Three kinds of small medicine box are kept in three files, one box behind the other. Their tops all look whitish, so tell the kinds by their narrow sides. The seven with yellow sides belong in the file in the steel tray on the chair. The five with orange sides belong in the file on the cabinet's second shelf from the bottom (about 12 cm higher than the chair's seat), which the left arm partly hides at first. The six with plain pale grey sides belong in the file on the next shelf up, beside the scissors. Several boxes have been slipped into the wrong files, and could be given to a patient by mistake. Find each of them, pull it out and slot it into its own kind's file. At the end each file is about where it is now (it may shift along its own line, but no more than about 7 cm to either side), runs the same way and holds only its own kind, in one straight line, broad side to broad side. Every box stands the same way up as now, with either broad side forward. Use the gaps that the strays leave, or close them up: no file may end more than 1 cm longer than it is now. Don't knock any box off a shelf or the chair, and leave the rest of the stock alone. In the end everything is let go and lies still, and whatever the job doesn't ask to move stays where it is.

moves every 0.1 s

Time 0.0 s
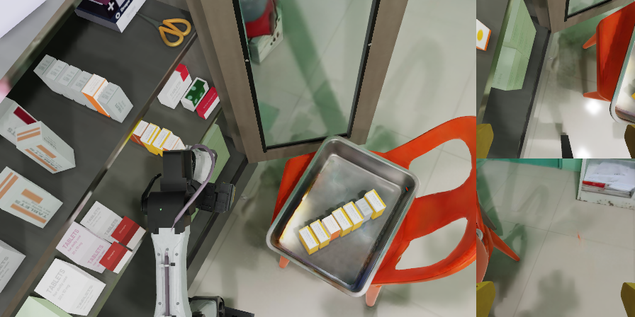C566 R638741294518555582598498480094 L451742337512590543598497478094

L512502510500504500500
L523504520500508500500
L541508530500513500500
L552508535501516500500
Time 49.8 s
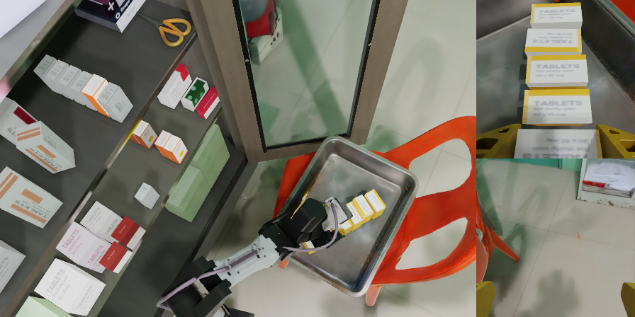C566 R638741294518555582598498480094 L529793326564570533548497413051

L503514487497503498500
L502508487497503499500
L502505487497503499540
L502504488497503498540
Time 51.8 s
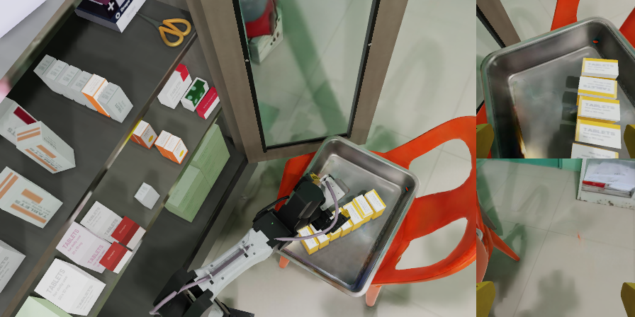C566 R638741294518555582598498480094 L525770339556564553565506424093

L460438545515471495500
L456435542516471494500
L452433536515471494500
L448433533515471494500
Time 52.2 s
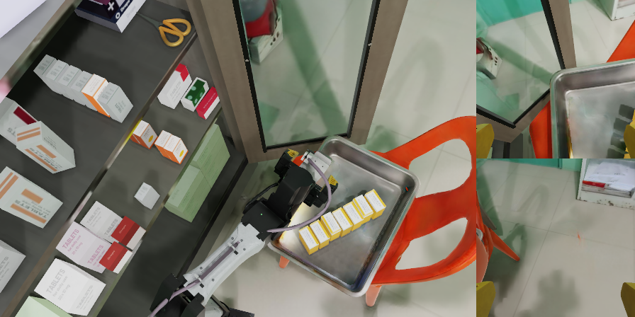C566 R638741294518555582598498480094 L513754353539553575583515447093

L446433527515471493500
L443433523515471493500
L441434516515471493500
L438434512515471493500
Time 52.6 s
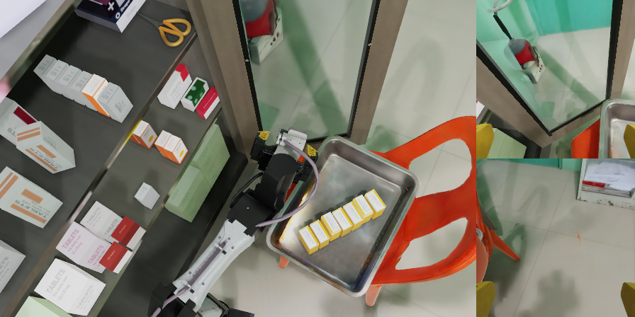C566 R638741294518555582598498480094 L497737363516541590595518475093

L436435505515471492500
L435435501515471492500
L434436494515471492500
L434438489515471492500
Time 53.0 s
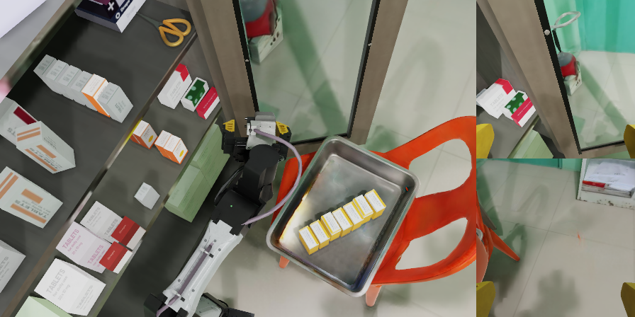C566 R638741294518555582598498480094 L481722367493530595599516502093

L433440483515471492500
L433441478516471492500
L433444472516471492500
L434446467515472492500
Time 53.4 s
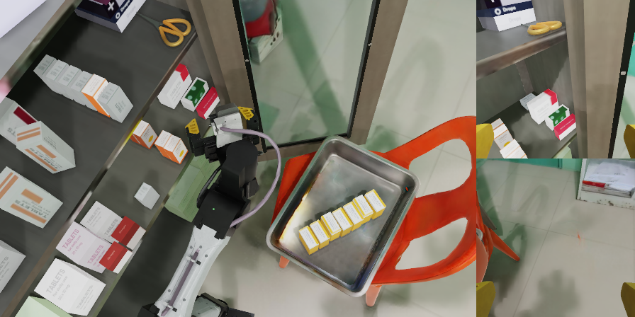C566 R638741294518555582598498480094 L460703363463516592593508536093

L437455470513472494500
L440462475512472495500
L442472480510472497500
L443478484508472499500
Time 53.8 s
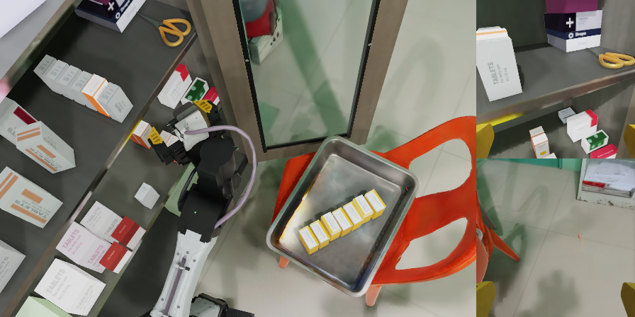C566 R638741294518555582598498480094 L440691358438508578578500562093

L447488494504473500500
L451495500502474501500
L463499503501480501500
L473500503500485501500
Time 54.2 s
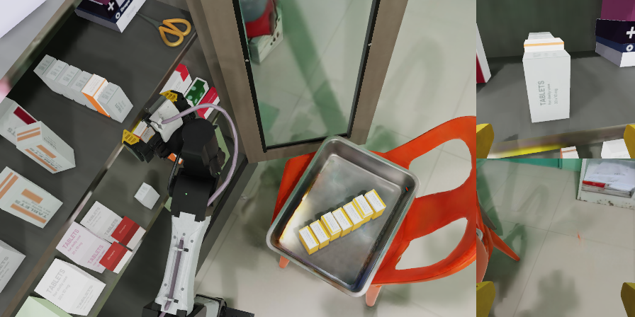C566 R638741294518555582598498480094 L425690360419506559559500581093

L485498500501492500500
L493496497502496500500
L497495496
L498495496
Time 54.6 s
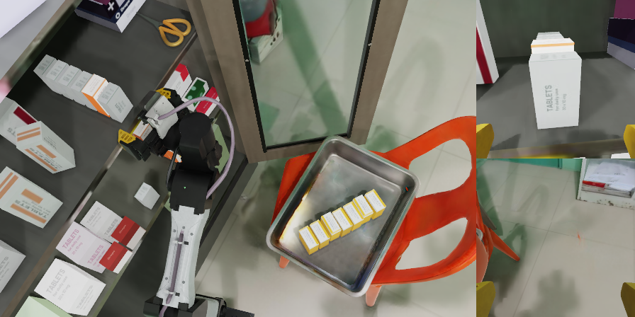C566 R638741294518555582598498480094 L423691360416506555555500584093

L499496497
L499496497
L499496497
L499496497
L499496497
L499497497
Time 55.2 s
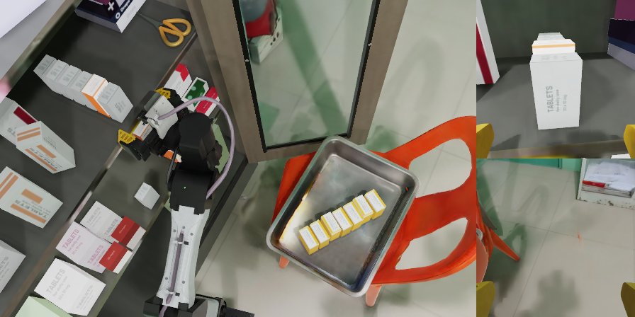C566 R638741294518555582598498480094 L422690360416505554554500584093

L499497498
L499497498
L499497497
L499497498
L499497498
L500497498
L500497498
L500497498
L500498498
L500498498
L495499505501500499500
L490500512501499498500
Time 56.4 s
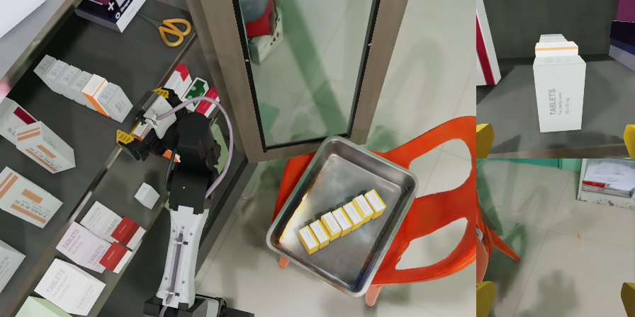C566 R638741294518555582598498480094 L421689360415505553553499585093

L483501518501498498500
L481505524500498499500
L481506524
L483504522500501499500
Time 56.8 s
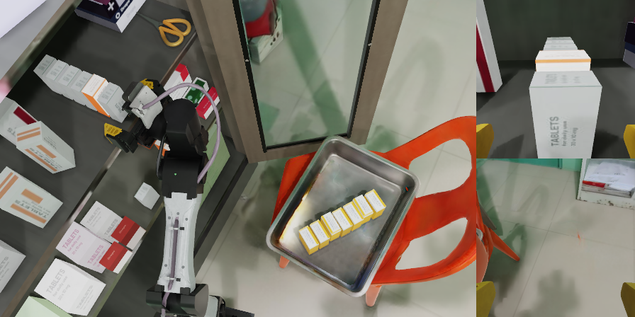C566 R638741294518555582598498480094 L413689365412505547547498588093

L486501517
L488500514501502500500
L494502512500502500460
L499504510499503500460
